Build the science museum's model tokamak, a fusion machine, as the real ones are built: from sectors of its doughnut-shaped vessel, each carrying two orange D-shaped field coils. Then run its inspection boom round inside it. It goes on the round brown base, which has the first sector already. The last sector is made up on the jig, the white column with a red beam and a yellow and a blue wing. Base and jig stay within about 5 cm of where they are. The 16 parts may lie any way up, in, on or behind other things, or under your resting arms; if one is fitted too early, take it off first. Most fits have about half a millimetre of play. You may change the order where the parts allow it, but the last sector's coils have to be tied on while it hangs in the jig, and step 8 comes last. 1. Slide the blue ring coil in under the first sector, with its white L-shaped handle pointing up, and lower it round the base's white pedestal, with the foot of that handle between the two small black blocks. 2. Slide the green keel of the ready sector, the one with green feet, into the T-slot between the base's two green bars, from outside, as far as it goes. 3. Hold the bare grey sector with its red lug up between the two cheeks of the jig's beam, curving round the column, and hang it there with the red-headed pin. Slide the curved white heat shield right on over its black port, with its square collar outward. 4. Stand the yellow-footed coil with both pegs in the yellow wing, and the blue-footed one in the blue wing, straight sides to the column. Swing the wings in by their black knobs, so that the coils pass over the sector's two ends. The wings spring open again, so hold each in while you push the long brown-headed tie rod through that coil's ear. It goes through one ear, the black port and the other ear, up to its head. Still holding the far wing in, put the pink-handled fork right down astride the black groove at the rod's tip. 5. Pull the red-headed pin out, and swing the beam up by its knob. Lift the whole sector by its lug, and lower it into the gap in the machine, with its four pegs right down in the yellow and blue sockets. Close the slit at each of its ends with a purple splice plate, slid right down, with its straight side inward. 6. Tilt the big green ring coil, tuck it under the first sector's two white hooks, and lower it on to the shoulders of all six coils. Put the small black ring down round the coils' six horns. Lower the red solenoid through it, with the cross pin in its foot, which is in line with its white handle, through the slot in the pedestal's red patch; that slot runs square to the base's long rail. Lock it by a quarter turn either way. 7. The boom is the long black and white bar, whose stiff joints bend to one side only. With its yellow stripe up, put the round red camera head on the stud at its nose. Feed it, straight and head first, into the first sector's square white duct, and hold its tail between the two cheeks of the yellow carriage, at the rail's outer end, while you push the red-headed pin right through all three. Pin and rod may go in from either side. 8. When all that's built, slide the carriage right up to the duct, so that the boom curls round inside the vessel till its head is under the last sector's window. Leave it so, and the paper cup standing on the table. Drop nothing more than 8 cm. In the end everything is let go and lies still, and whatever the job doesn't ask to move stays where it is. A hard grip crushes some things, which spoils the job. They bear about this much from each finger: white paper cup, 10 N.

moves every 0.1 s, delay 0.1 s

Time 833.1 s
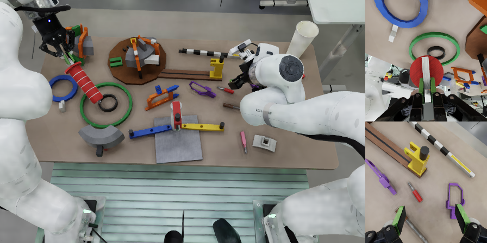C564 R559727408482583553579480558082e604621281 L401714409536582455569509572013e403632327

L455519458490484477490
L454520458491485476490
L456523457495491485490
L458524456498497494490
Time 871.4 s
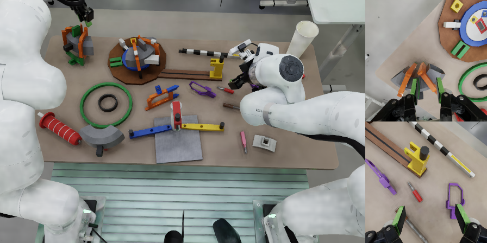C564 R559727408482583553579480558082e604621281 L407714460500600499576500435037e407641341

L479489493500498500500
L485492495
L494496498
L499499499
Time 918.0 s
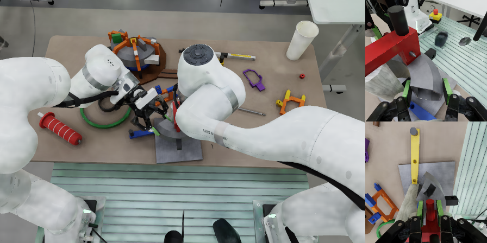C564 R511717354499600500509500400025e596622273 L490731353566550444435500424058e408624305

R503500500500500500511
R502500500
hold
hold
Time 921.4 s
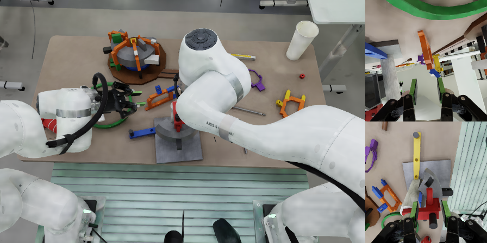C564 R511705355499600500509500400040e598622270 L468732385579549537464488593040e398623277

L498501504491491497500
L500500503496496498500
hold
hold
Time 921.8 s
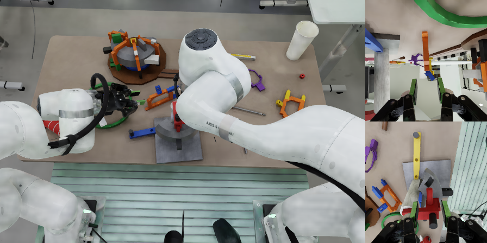C564 R511705355499600500509500400040e598622270 L467732387577550540454500589040e398623277

hold
hold
hold
hold
L509507506
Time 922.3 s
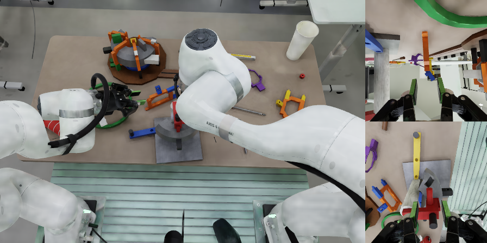C564 R511705355499600500509500400040e598622270 L468732387577550540454500589040e398623278

L516512511501499499500
L520514513
L511507507
L508503504
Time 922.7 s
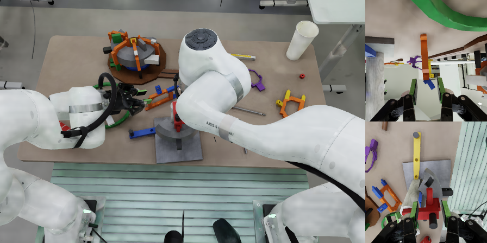C564 R511705355499600500509500400040e598622270 L473736390577549541453500588040e402622287

L507504503
L510506505
L508506505
L506504504
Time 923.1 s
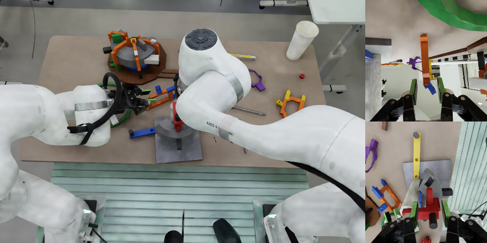C564 R511705355499600500509500400040e598622270 L476738392577549541453500588040e404622290

L503502501
L504502502
L505503502
L507504503
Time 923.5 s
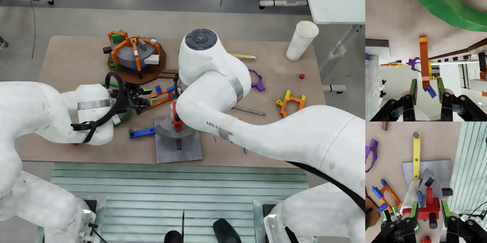C564 R511705355499600500509500400040e598622270 L478739393577549541453500588040e405623293

L504503502
hold
hold
L500500499500499500460
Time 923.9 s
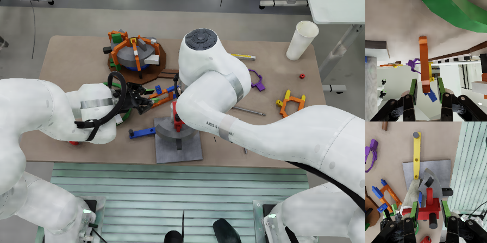C564 R511705355499600500509500400040e598622270 L479740394577549541453500588040e406623295

L500500499500499500460
L500499499500499500462
L500499500500500500473
L500500500500500500482
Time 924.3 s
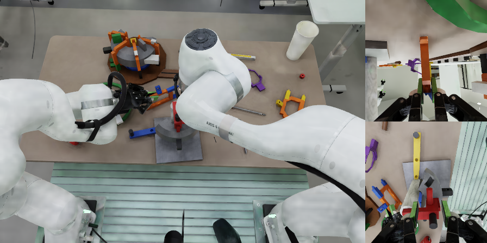C564 R511705355499600500509500400040e598622270 L479740393577549542452499588015e406623295

L500500500500500500486
L500500500500500500486
L500500500500500500486
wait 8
L500492500
L500484500
L500470500501502501490
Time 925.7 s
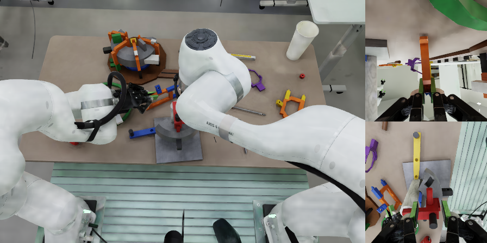C564 R511705355499600500509500400040e598622270 L479738394577548542452500588014e405623293

L500464498503503502490
L498462495512512508490
L497464492521521514490
L496475490524526516490
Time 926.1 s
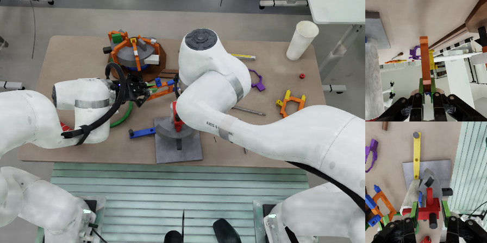C564 R511705355499600500509500400040e598622270 L480724392578550539465484592014e401623282

L495483489525527516490
L493493487526528515490
L492493488526528514490
L492497487526529513490
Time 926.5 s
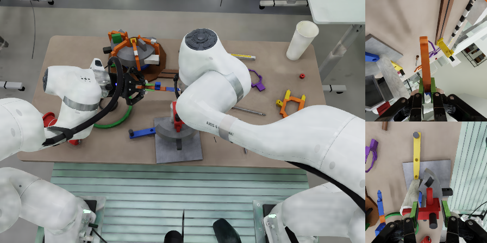C564 R511705355499600500509500400040e598622270 L478718388578556527510445583014e397624274

L492499487526529514490
L491498487526528513490
L490498487526528513490
L490499487526529512490
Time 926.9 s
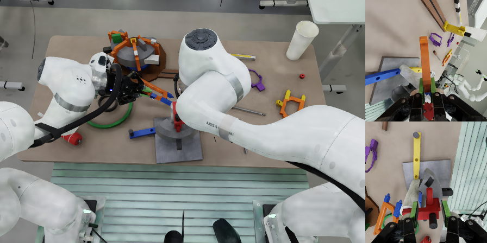C564 R511705355499600500509500400040e598622270 L475717382575563517552426543014e395625270

L490500487526530512490
L490500487525530511490
L491500486525530512490
L492500487525531512490
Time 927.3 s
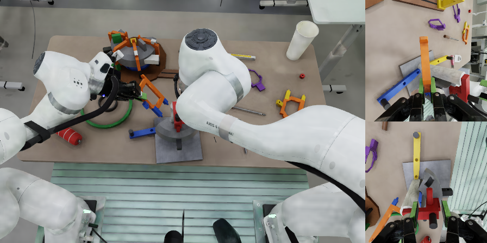C564 R511705355499600500509500400040e598622270 L471718377569572511572432486014e393626265

L493499487524531511490
L495500486524531511490
L496501485524531511490
L501503484524531511490
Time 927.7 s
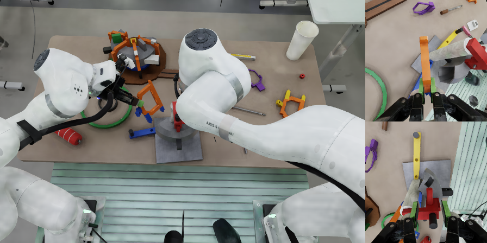C564 R511705355499600500509500400040e598622270 L469718371560580508562460433014e389628261

L505505485523531512490
L510508485519527510490
L514509486516522508490
L513509489509512504490
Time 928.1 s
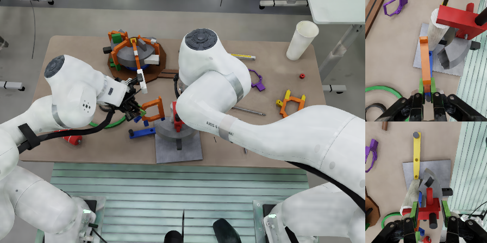C564 R511705355499600500509500400040e598622270 L472721364550586509530493405014e386630258

L513508491504504502490
L507504496
L504501500
hold
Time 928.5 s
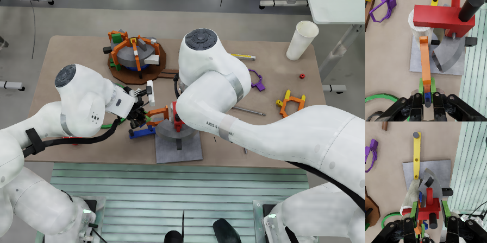C564 R511705355499600500509500400040e598622270 L475723361548587511523500403014e385630259

hold
hold
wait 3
L502503501
L502505501499501500490
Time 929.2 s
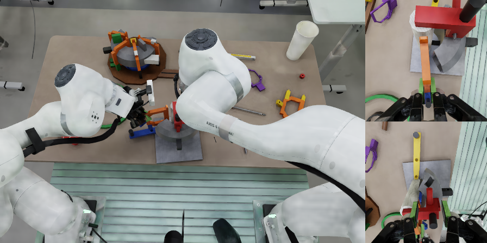C564 R511705355499600500509500400040e598622270 L475723361548587511523500403014e385629260

L503507502
L502506502
L502506501500500501490
L501507500
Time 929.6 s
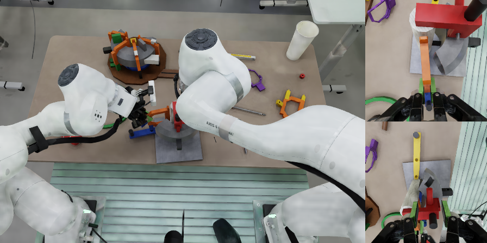C564 R511705355499600500509500400040e598622270 L476726362548587510522499402014e386628263

L500507500
L500506500
L500506499
L500504500
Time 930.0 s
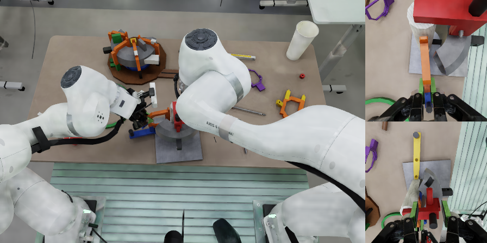C564 R511705355499600500509500400040e598622270 L476728362548587510522499402014e387627264

L500503500
hold
hold
L500500500500500500524
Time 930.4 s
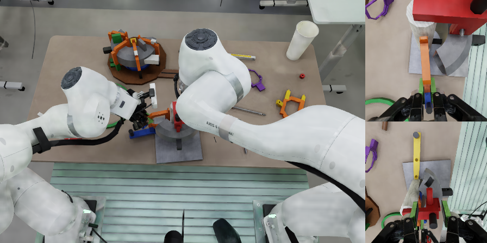C564 R511705355499600500509500400040e598622270 L476729362548587510522499402014e387627265

L500500500500500500524
L500500500500500500524
L500500500500500500515
L500500500500500500506
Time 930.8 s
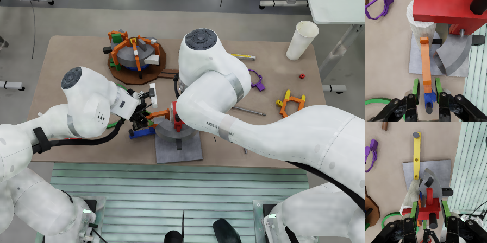C564 R511705355499600500509500400040e598622270 L476729362548587510522499402035e387627265

hold
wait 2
R524508509500483499500 L496493499
R548516519500466499500 L491485498
R565522525500460501500 L484472496
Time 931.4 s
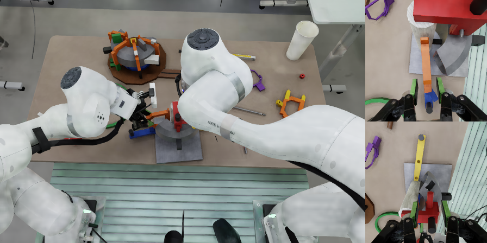C564 R517706357500600500527500404040e599622270 L476728362548587510522499402038e387628263

R560521523501460502500 L479466495
R559520521501459501500 L486479496
R561520523501459500500 L494495498
R561520524501459500500 L500504500
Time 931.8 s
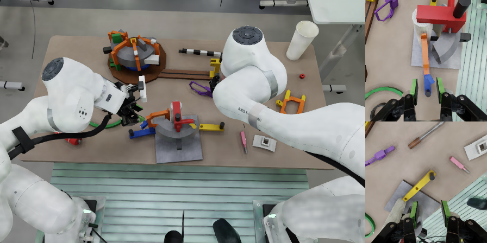C564 R543715367500600500577500436040e605623267 L470718360548587510522499402038e382633253

R560521524501460500500 L501501501
R560521523500460501500
R561521524500460501500
R560521525500460501500
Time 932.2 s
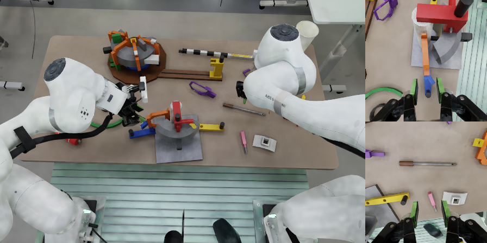C564 R568723377500600500600500490040e610623269 L471718361548587510522499402038e383632254

R560521525501460500500
R560521524501460500500 Le506501496
R560521524501460500500 Le506501496
R559521524500460500500
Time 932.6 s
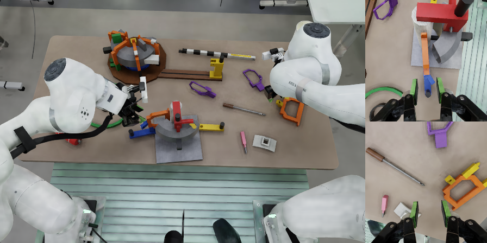C564 R593731387500600501588500548040e613622277 L470719361547588510522499403038e383632254

R556520525500462500500
R533512516500477501500
R525509512500482501500
R525509511501477500500
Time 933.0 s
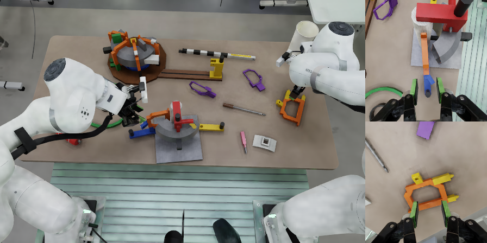C564 R613738395499600501558500582040e613621287 L470718360548587510522499402038e384633253

R530511512500481500500
R520508509500488500500
R502501504500495501500
hold
